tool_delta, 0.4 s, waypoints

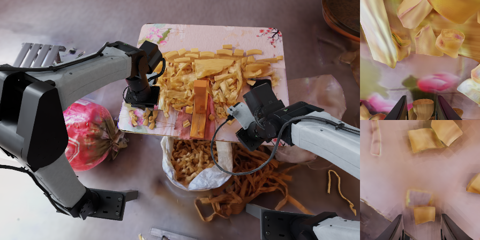R 185 597 147, -9 99 11, 77 0 63, 34. L -145 591 254, -2 99 -10, 99 1 -10, 27. Camera 611, -5 94 33, 100 5 0

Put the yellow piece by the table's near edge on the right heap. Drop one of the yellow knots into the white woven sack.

R506502501500501500499 L501500501500500500499
